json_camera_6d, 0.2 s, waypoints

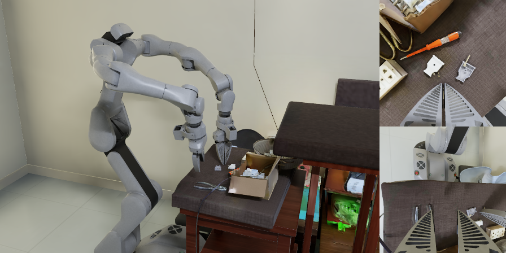R 44 166 1684, 11 75 66, 32 -65 69, 54. L 166 172 1887, 0 94 34, -93 13 -35, 2. Camera 823, 0 -94 -34
{"right": {"position": [0.044, 0.166, 1.684], "rotation": [-0.941, -0.135, 0.310, 0.320, -0.651, 0.688], "gripper": 0.054}, "left": {"position": [0.166, 0.172, 1.887], "rotation": [0.376, 0.317, -0.871, -0.926, 0.131, -0.353], "gripper": 0.002}}

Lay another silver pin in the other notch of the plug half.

{"right": {"position": [0.046, 0.164, 1.688], "rotation": [-0.941, -0.135, 0.311, 0.320, -0.652, 0.687], "gripper": 0.050}, "left": {"position": [0.166, 0.163, 1.884], "rotation": [0.377, 0.316, -0.870, -0.926, 0.130, -0.354], "gripper": 0.000}}
